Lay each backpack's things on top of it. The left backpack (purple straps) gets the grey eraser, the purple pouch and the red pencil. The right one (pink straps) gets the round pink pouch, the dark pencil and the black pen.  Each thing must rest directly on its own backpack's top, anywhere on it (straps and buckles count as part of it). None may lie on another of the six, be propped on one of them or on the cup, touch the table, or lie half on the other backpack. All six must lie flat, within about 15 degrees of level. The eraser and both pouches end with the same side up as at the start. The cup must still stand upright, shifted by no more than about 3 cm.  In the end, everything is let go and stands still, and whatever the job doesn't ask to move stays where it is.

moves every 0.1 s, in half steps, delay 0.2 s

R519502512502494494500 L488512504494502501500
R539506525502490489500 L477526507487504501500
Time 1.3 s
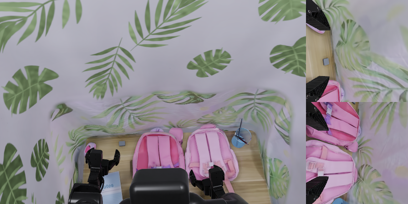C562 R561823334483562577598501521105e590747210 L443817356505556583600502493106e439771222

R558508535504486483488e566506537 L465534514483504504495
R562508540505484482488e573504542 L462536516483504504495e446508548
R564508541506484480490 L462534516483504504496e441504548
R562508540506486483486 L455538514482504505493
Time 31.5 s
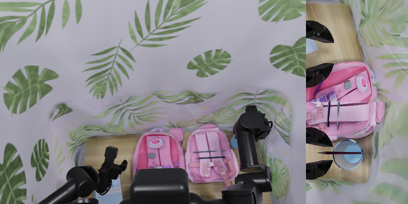C562 R626839369500600500599500511034e598765303 L459830344515582556597500475052e390749258

R499512497e480510502
R501506498500500500467e483508501
R496506500501500503467
R501502498500500500477
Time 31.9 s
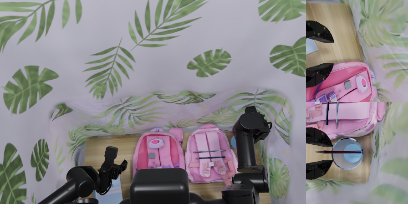C562 R626842369500600500599500511023e595766303 L459830344515582556597500475052e390749258

R501502498500500500495
hold
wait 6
R501484491507500500496
R501466484516500501496
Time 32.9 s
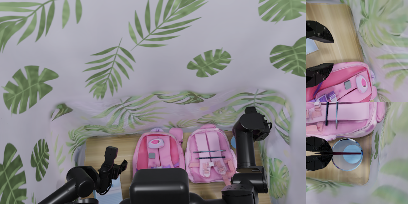C562 R626842369500600500599500511005e596768301 L459830344515582556597500475052e390749258

R507442474525500502496
R509426468534500503496
R503422462537496502496
R488426459536494506496
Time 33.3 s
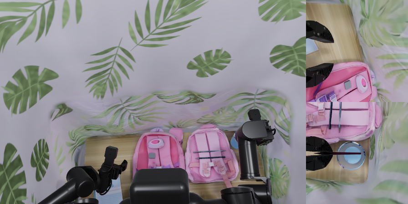C562 R626829364497598520599500512005e598772285 L459830344515582556597500475052e390749258

R459458472527484510496
R441486481518476509496
R448498488510480506496
R452504491506480506496
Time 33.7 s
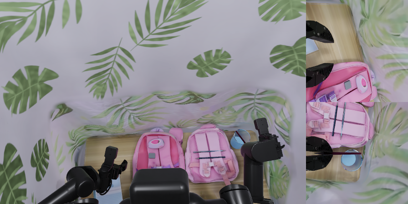C562 R618823359488593535597504523005e596775270 L459830344515582556597500475052e390749258

R439508495507476507496e499498464
R444508495507478507496e505496465
R443508492506476506496
R435510494507474507496
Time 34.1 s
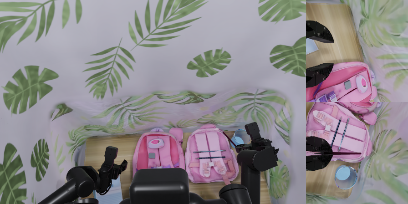C562 R606824357478590537592507538005e592777262 L459830344515582556597500475052e390749258

R440510493506478506496
R442508494506478506496e513492475
R432510495507472507496e518488476
R446510492504476505496
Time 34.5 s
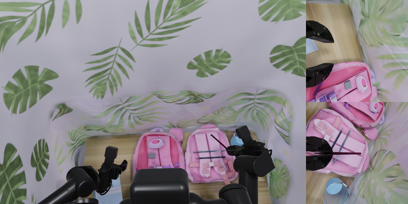C562 R594826357466587537584510554005e591776257 L459830344515582556597500475052e390749258

R442510491506476506496
R432510495507472507496
R439514492505478508496e514492490
R440512493505478508496e519490493
